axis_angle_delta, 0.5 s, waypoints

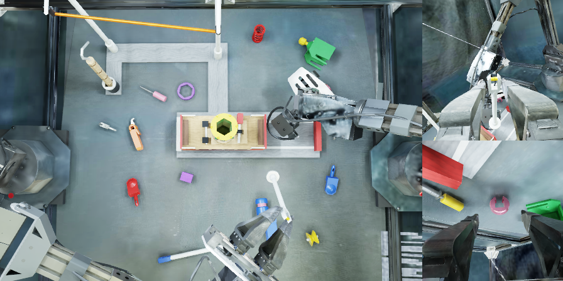R 186 -257 46, 30 -40 -87, 79 62 -1, 52. L -77 -99 317, 74 -67 5, -64 -72 -28, 15. Camera -3 4 857, 8 2 -100, 1 -100 -2

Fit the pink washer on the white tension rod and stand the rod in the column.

right position: 0.9 -0.7 -1.5; rotation: 0.31 -0.94 -0.14 0.3; gripper: 5.0
left position: 0.0 0.0 0.0; rotation: 0.51 0.82 -0.24 0.5; gripper: 0.0
